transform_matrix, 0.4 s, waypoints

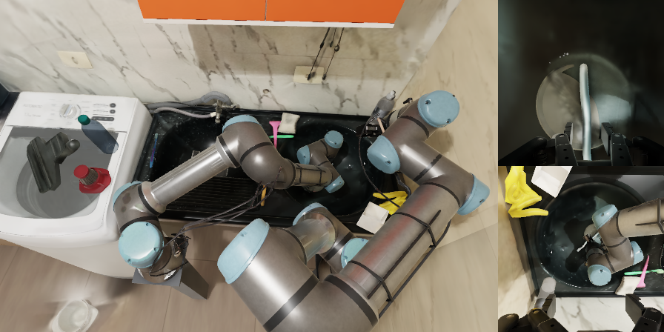R 370 -367 348, 45 1 -89, -1 100 0, 87. L 513 -313 -173, 0 0 -100, 80 59 0, 40. Camera -184 -7 1039, 51 3 -86, 7 -100 1
right matrix: -0.892 -0.012 0.452 0.370 -0.009 1.000 0.010 -0.367 -0.452 0.005 -0.892 0.348; gripper: 0.087
left matrix: -0.594 0.804 0.002 0.513 0.804 0.594 0.000 -0.313 -0.001 0.001 -1.000 -0.173; gripper: 0.040

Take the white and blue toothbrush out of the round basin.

left matrix: -0.595 0.804 0.000 0.513 0.804 0.595 -0.002 -0.313 -0.001 -0.001 -1.000 -0.173; gripper: 0.000
